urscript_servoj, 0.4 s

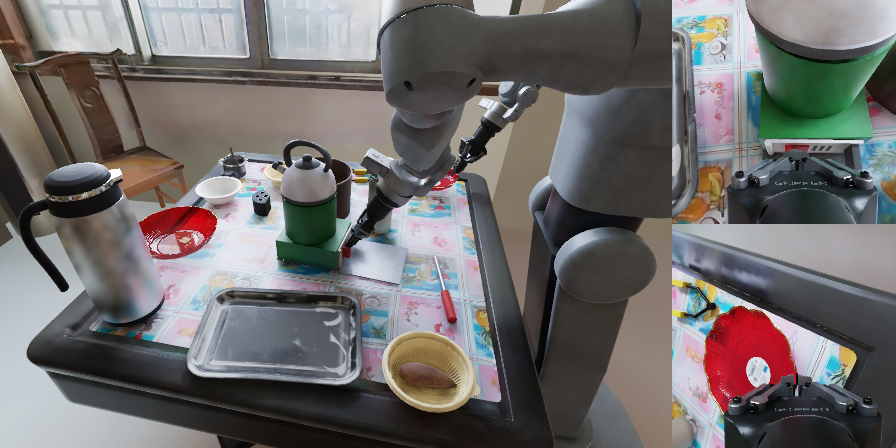R joints -11 -21 -90 114 148 -4 -1, 195 -454 47, 46 17 -87, -81 -32 -49, 5. L joints 160 76 -80 -101 -144 -16 -54, 463 -15 51, 49 -6 -87, -11 -99 0, 0. Camera 352 675 599, 16 -81 -57, -98 -20 0
servoj([-0.1956, -0.3579, -1.5769, 1.9981, 2.5858, -0.0686, -0.0220]) # right
rq_move(243) # right
servoj([2.7955, 1.3261, -1.4012, -1.7552, -2.5206, -0.2854, -0.9426]) # left
rq_move(255) # left

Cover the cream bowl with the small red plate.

servoj([-0.2160, -0.3369, -1.4744, 2.1684, 2.3944, -0.1334, 0.1035]) # right
rq_move(255) # right
servoj([2.7341, 1.3039, -1.3819, -1.8572, -2.5227, -0.3236, -0.9567]) # left
